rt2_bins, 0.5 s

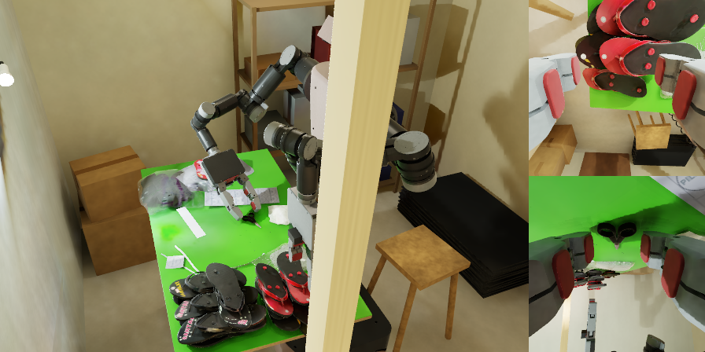R 345 -48 25, -25 78 -58, -96 -29 2, 70. L 330 427 167, -4 0 -100, 1 -100 0, 106. Camera 746 1242 1120, -28 -78 -56, -94 34 0

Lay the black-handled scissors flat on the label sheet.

0 128 128 125 129 128 128 108 128 128 128 128 128 128 0
